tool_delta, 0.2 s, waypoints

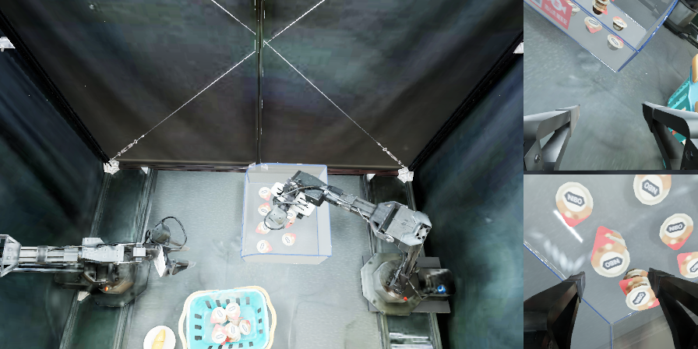R 114 1133 440, -6 100 -6, -81 -1 59, 61. L -220 1123 276, 84 53 13, 40 -44 -81, 62. Camera 1238, 1 89 46, 100 -1 0

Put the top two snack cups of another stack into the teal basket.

R498498505502500500501 L500500500500500500500
